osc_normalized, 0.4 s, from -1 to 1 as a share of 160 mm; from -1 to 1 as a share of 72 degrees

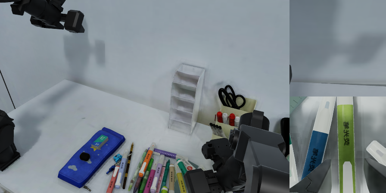R 170 -265 30, 27 23 -93, 63 -78 -1, 25. L 358 311 290, 78 -1 -63, 0 -100 2, 86. Camera -221 -263 536, 74 38 -56, 45 -89 0

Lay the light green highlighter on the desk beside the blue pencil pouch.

[0.001, -0.001, -0.075, -0.001, -0.001, 0.000, 0.43, 0.000, 0.000, 0.000, 0.000, 0.000, 0.000, -1.00]
